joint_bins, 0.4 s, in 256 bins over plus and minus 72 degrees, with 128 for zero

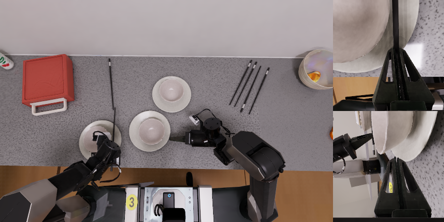R joints 31 122 -28 -66 49 59, 260 -20 63, 5 94 -33, 4 -33 -94, 0. L joints -36 86 -27 9 15 -32, 201 234 52, 35 -1 -93, 0 -100 1, 6. Camera 151 11 843, 28 0 -96, 1 -100 1

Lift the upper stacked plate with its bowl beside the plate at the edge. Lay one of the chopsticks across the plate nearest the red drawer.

143 130 126 138 98 141 0 130 132 133 119 127 130 0
